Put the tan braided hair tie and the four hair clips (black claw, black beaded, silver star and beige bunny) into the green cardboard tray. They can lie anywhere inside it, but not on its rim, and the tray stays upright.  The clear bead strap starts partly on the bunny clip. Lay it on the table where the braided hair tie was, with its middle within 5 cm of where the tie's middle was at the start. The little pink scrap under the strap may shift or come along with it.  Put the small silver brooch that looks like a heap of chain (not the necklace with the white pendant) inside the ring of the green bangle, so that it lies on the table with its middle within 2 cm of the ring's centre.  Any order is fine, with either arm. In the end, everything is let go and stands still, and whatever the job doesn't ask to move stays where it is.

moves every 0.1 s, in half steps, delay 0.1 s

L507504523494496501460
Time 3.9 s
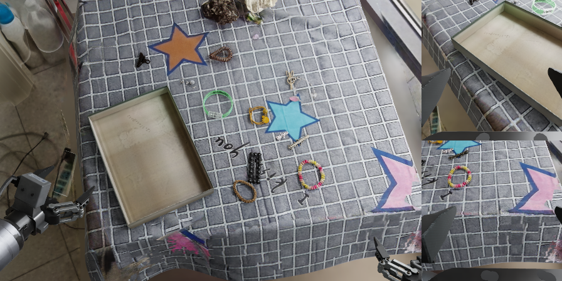C569 R590707280492561579600502509099e564656136 L430705311538557573589498455099e399662169

L514508546487492505460
L530504584487492505464e382518626
L539508604487492505482e311456688
L539526614480492510493
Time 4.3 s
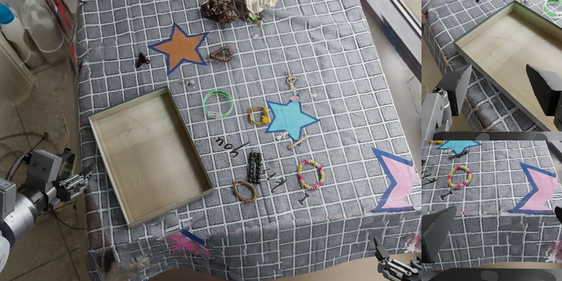C569 R590707280492561579600502509099e564656136 L435707326532564570592495462055e385663191

L537532623476490511500e374440770
L530526633478490513500e441466758
L523522634480488512500
L531524636480486510500e524478718
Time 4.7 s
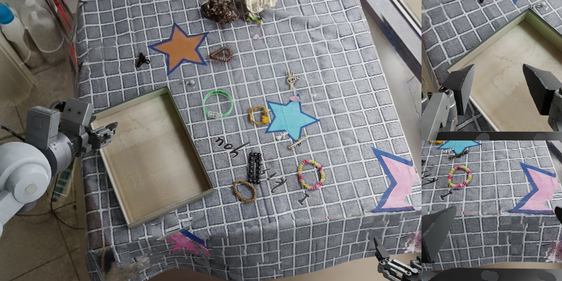C569 R590707280492561579600502509099e564656136 L444713348524576560595494469053e366655236

L529520653478484513500e544460724
L529524666476484513500e565442727
L528524678477482515500e589428724
L520530672477482517500e603424703
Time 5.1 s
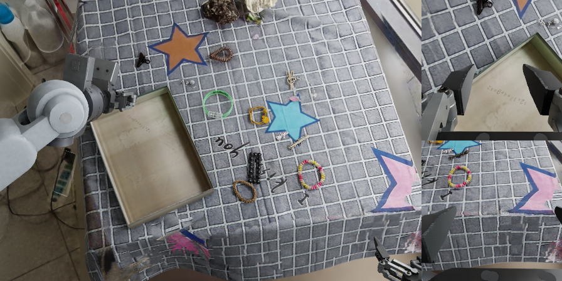C569 R590707280492561579600502509099e564656136 L453719369518585549597493476053e375650270

L509532658479482517500e610426669
L490534604484484514500
L480546549486486509500
L485532517491492506500
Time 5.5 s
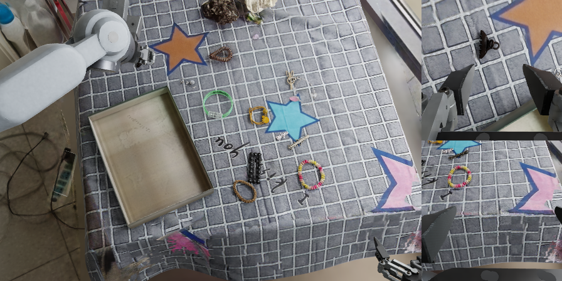C569 R590707280492561579600502509099e564656136 L456726390506592538599499486053e391640295

L492508510e511488512
L493498506
hold
hold
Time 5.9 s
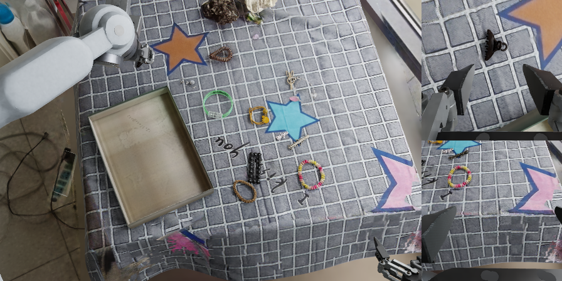C569 R590707280492561579600502509099e564656136 L455727391504593537599500487053e394639298

hold
L501506516500502500500
L503514532500504500500
L498532539500506500500
L491544537500506502500
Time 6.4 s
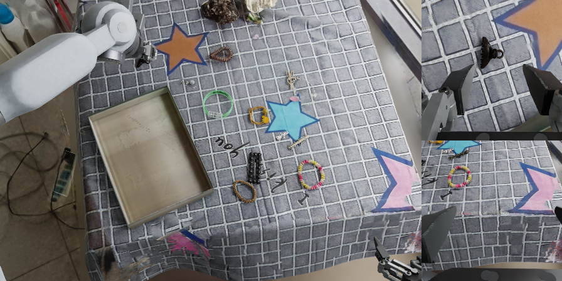C569 R590707280492561579600502509099e564656136 L457730396507592537599499484053e397638300

L488550519500504502500e522490518
L491548506500504502500e515486513
L490534502
L495522503
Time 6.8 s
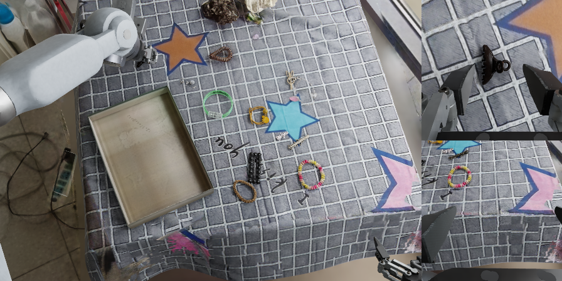C569 R590707280492561579600502509099e564656136 L456739398507593537598500481053e401637303

L497512503
L496510499e508476510
L498508500500500500460e509468512
L496506499498502502460
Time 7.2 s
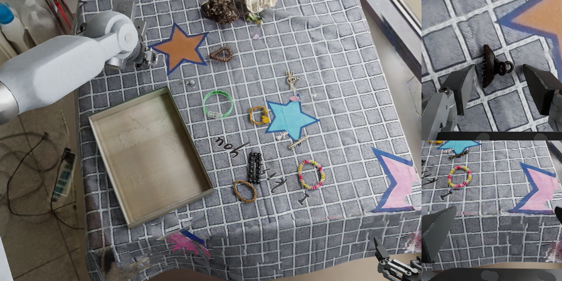C569 R590707280492561579600502509099e564656136 L456741399508592538598499481043e402635304

L493508497498500502460
L491508498498500502470
L493508495498500502470
L493508495498500502470
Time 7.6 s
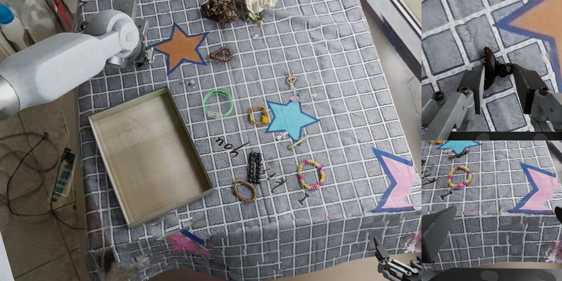C569 R590707280492561579600502509099e564656136 L456741399508592538598499481032e403633305

L493508495
L493508495
L493508495
L492508493
L492480493
L494454493
L503408493502504498490
L512378489502510498490
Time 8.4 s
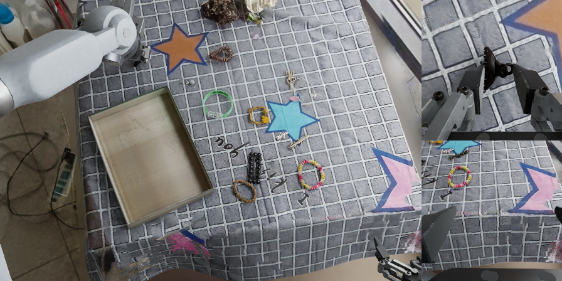C569 R590707280492561579600502509099e564656136 L454733398507593536598500480032e399628303

L521396444502512498490e449430474
L536428402502514498490e443440465
L542474362498518500490
L549492355500518500490
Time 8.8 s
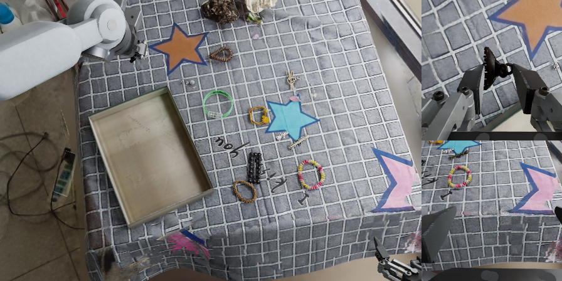C569 R590707280492561579600502509099e564656136 L458717383510593537596501473032e390620298

L545530368500516498490
L540560383498516498490
L521588426498514500490
L510600463500512500490
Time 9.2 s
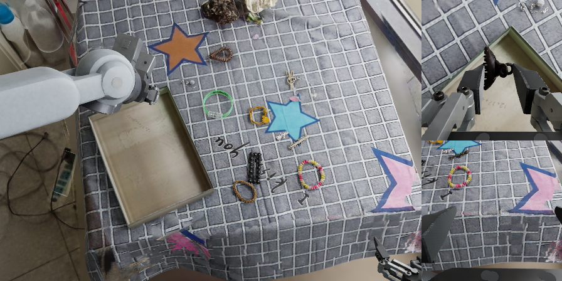C569 R590707280492561579600502509099e564656136 L464728361514592535593500463032e384622293

L502580489500506500490
L497554497
L499520506
L500506502e505494505
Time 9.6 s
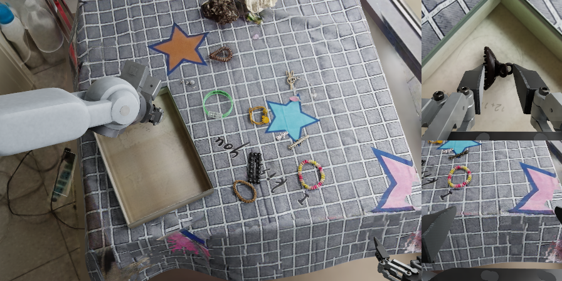C569 R590707280492561579600502509099e564656136 L464740360514593535592500461032e386626294

Le503490503
hold
hold
hold
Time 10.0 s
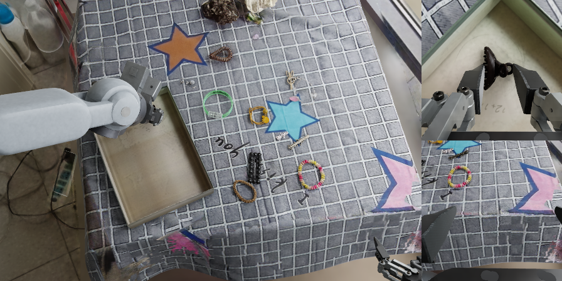C569 R590707280492561579600502509099e565657137 L464740360514593535592501461032e387626295

R478506513492502500460 L500496502500500498514
R455512528485504499460 L500496502500500498513
R413510553484502499460 L498472502500500500511
R391514566482504500476e741444583 L498448500
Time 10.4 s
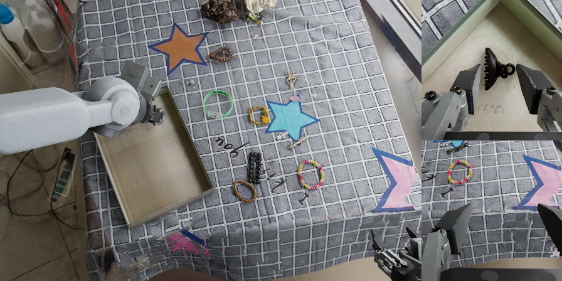C569 R584709285496567574600502504058e575658143 L464739360515593534592500461043e385624294

R365530566473500500488e788456667 L494410491
R349544567467502499495e757512756 L487392478e462446465
R339552567460504494500e692568823 L462406449503502497526e436454430
R336560566453504490500e617600864 L438428419507502496526
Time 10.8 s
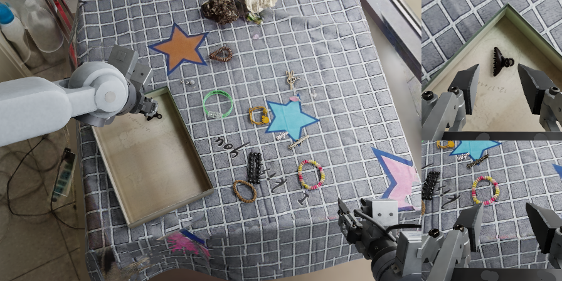C569 R563710300494572569600509500046e604661167 L460719357515592536592500461050e377618284

R339568567450502484500e533618873 L417466391507502496519
R338566574449500480500e455622863 L425480387509504494506
R341566579453496479500e470532885 L423494381507504494500
R346560584461494482500e473454870 L424494385507502494500
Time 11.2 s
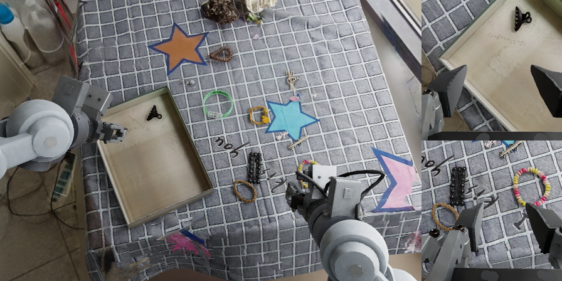C569 R538720310496586551599510492046e608674212 L440715337517589543592501461069e362617254

R405562563467496480500e476428781 L430494392507502494500
R454564545471500482500e470440684 L433496400507502494500
R498536527487502486500 L451496423507500494500
R506514507497502495500 L463498442505500495500e514460401
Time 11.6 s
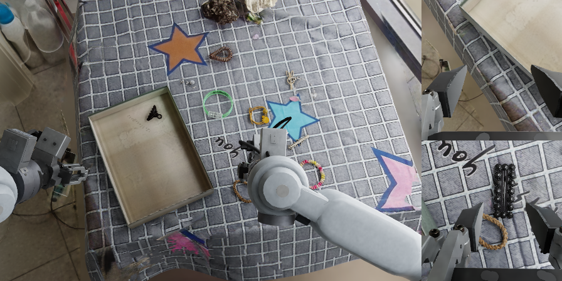C569 R525730319503594534600500492046e605669251 L425714318519586548592501461069e357618221

R500502500e510478516 L485498470e508460461
Re509478514 L493500487
L506498499
L506498499
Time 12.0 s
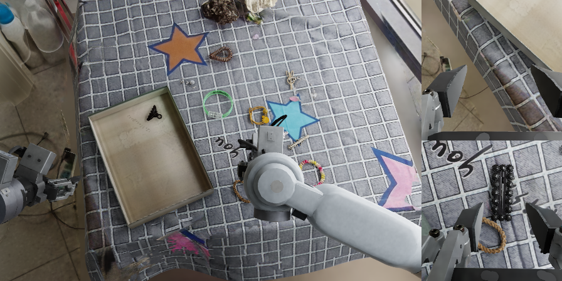C569 R525730319503594535600499492046e605667253 L422714315521585549592500461069e358614212

L503498497
L503500497
hold
hold
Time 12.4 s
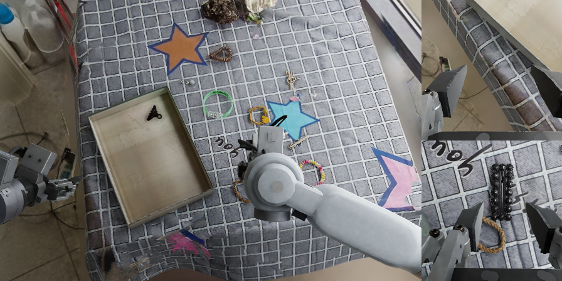C569 R525730319504594535600499492046e605667253 L423713315521585549592500461069e358614212

hold
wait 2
R501514512
R499528525500502500500
R503542524e498484521
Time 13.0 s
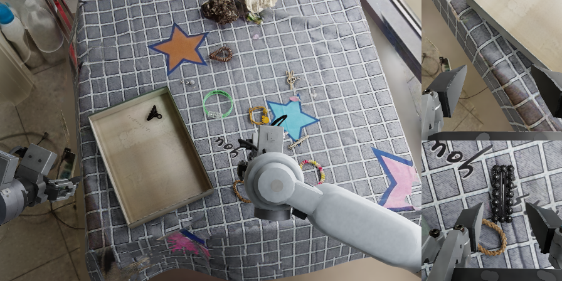C569 R525732321504594535600499491046e605666254 L423713315521585549592500461069e358614212

R499546515e501480522
R506538507
R507528503
R500516500
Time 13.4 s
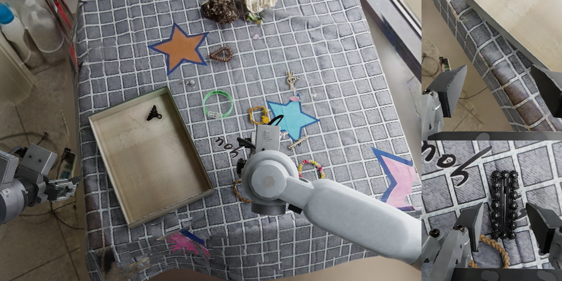C569 R525739323504594535600499491046e605664257 L423713315521585549592500461069e358614212

R500512500e503482516
R498508500500502502460e504476520
R502506502500500500460
R504506501500500498465
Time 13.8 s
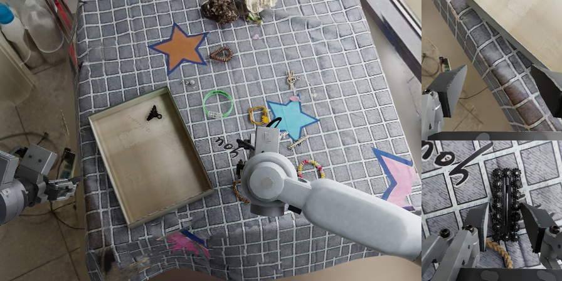C569 R525741323503594535600500491029e605662258 L423713315521585549592500461069e358614212

R502504500500500498472
R502504500498500498472
R502504498498500498472
R502504500
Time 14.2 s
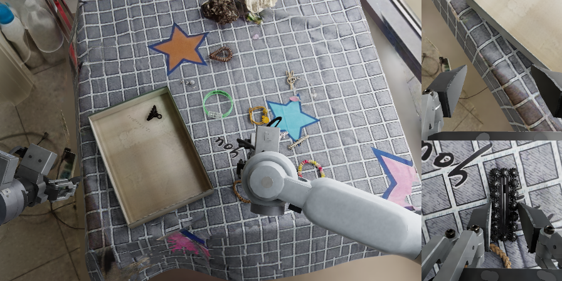C569 R525741323503594535600500491029e605661259 L423713315521585549592500461069e358614212

R502504498
R502504498
R502504498
R502504498
R502478498
R502452498
R486408503
R475382505
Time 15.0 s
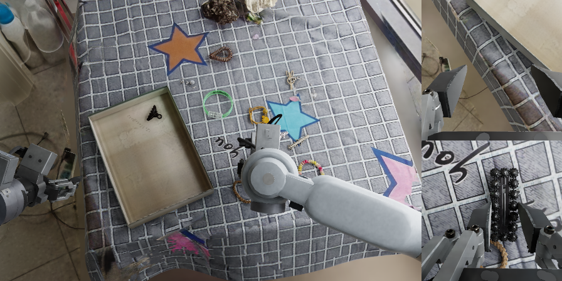C569 R526733322505595532599498490029e603658263 L423713315521585549592500461069e358614212

R420408501505498503490e461458574
R378446493505498503490e427436610
R359480483
R367492490
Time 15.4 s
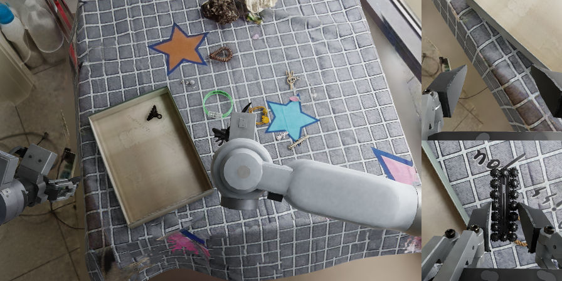C569 R505720320503594534600500490029e592651277 L423713315521585549592500461069e358614212

R375522488e381474573
R386542492e384496549
R433574494
R467592499
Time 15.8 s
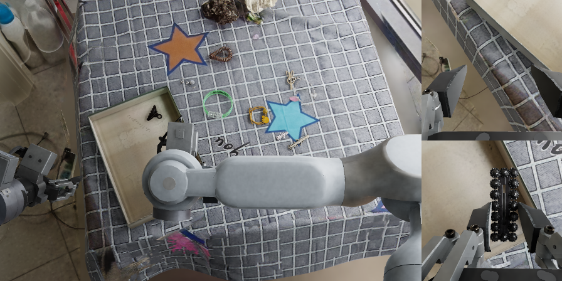C569 R482728318502594535600500492029e573648288 L423713315521585549592500461069e358614212

R498582498
R497554497e486500503
R498522500e491488508
R499504504
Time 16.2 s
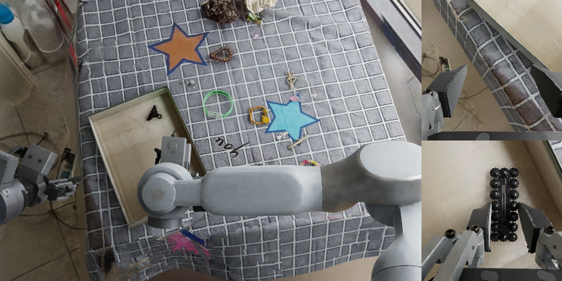C569 R482740317504594534600499491029e569651288 L423713315521585549592500461069e358614212

hold
hold
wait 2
R498498500500500500514
R498496500500500500513
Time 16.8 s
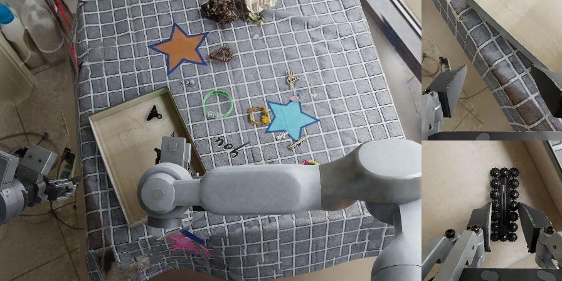C569 R482740318504594534600499491030e569650289 L423713315521585549592500461069e358614212

R500468498500500500511
R502442498e504452520
R530424489500480502481e554426513
R567422479502460502481
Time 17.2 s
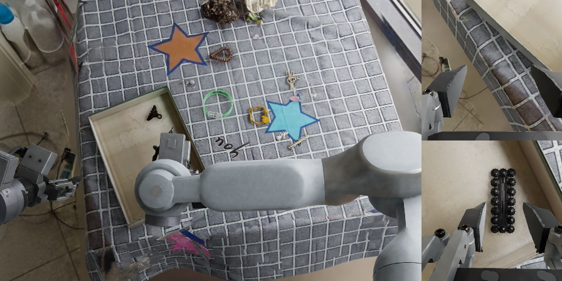C569 R483731317501594534600500496036e576643288 L423713315521585549592500461069e358614212

R612456458500448500486
R625484443500442500500
R632508437500442498500
R618512440498442498500
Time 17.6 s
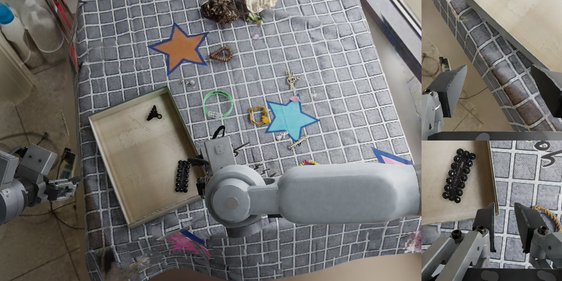C569 R507726309488593533594500535022e600630279 L423713315521585549592500461069e358614212

R579530458498448498500
R543546481500454498500
R516534490498474498500
R516514499e498486502
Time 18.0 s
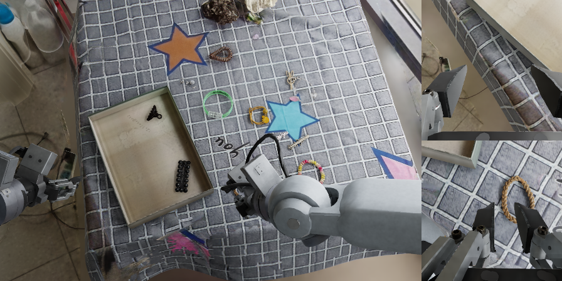C569 R517733303478594527578500563022e615624268 L423713315521585549592500461069e358614212

R504498501e497486507
hold
hold
hold
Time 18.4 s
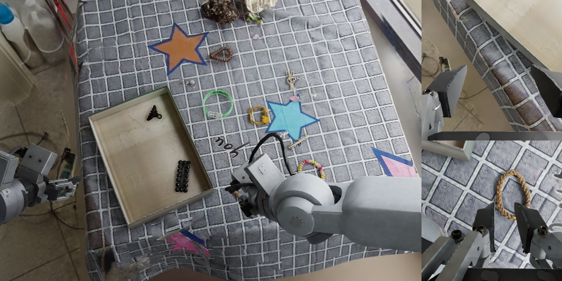C569 R518733303479594527578500563022e614623269 L423713315521585549592500461069e358614212

hold
R489512506500502500500
R480524512
R482534512500504500500e466504534
R492538512e470500531
R503534505
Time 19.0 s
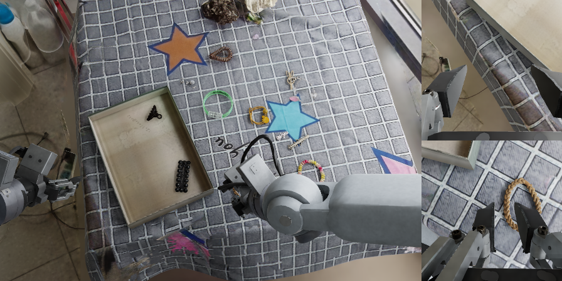C569 R514738305478594527579500561022e610625272 L423713315521585549592500461069e358614212

R505524503
R502512500500502498478
R500506500500500500478e493496508
R500502502502500500487
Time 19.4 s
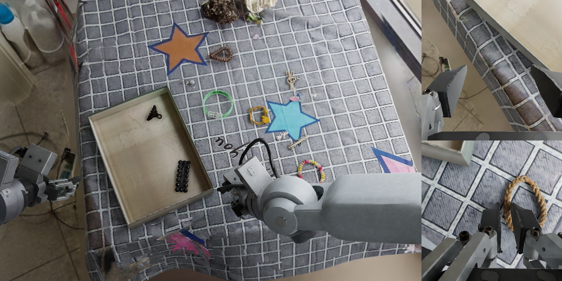C569 R514741305479594527579500561003e608625274 L423713315521585549592500461069e358614212

R505500503
hold
hold
R502478502
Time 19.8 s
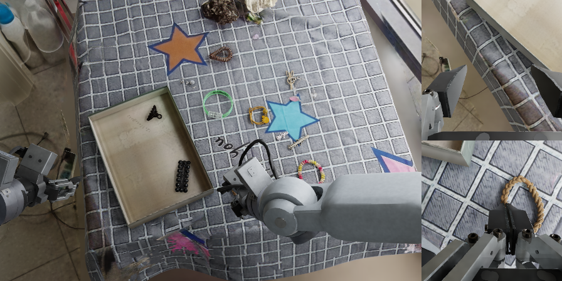C569 R514741305479594528579500561003e608623274 L423713315521585549592500461069e358614212

R502454502
R500436502
R498428502
R498454502e502462500
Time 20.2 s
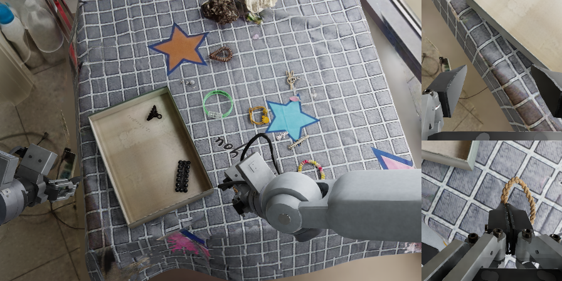C569 R514731305480594527580500561003e610619274 L423713315521585549592500461069e358614212

R497482505e497476505
hold
hold
hold
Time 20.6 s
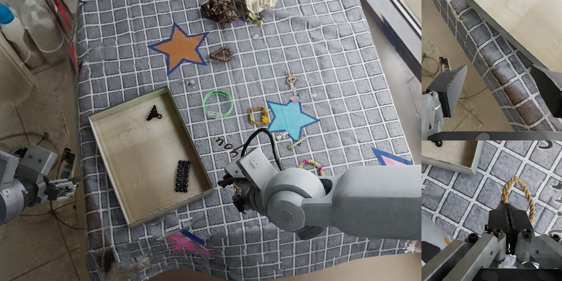C569 R514729305480594528579499561003e610615274 L423713315521585549592500461069e358614212

hold
R498472500
R495442503
R462428533
R431432558e437448550
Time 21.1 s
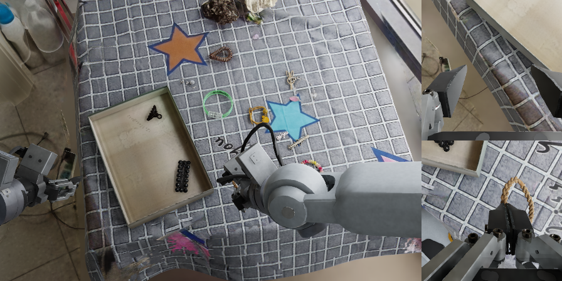C569 R512721306480594526580500560003e606611277 L423713315521585549592500461069e358614212

R397458583e400464577
R386482598
R380498599
R380498599
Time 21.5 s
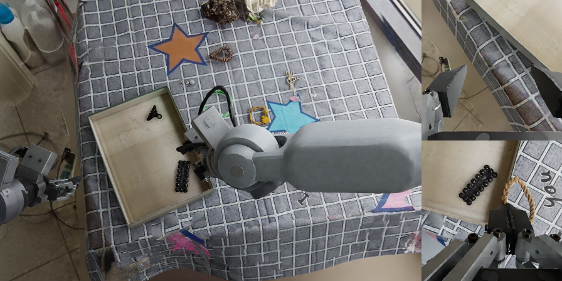C569 R489716322480594527579499561003e588608289 L423713315521585549592500461069e358614212

R394530588
R409560579
R452596545
R483612524
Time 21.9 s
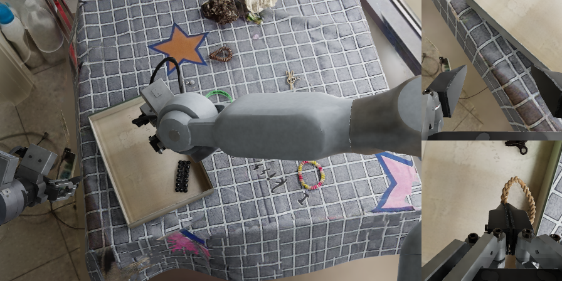C569 R470725336479594528579500562003e569616296 L423713315521585549592500461069e358614212

R504596507
R502566502
R501528504e499530496
R502510502e503518497
